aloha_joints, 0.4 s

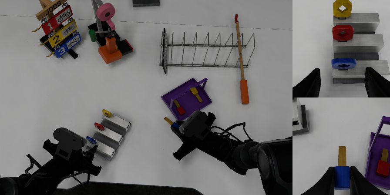R joints 11 110 -25 -46 -47 8, 303 -124 61, 49 65 -58, 79 -61 -2, 17. L joints -54 87 -13 -49 -28 22, 224 132 85, 65 -27 -71, -39 -92 -1, 51. Camera 4 -54 954, 40 3 -92, 7 -100 0
[-0.941, 1.510, -0.234, -0.853, -0.497, 0.385, 0.51, 0.194, 1.923, -0.428, -0.799, -0.821, 0.143, 0.17]

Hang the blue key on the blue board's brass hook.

[-0.939, 1.514, -0.237, -0.845, -0.503, 0.378, 0.50, 0.447, 1.974, -0.330, -0.555, -0.949, 0.014, 0.00]
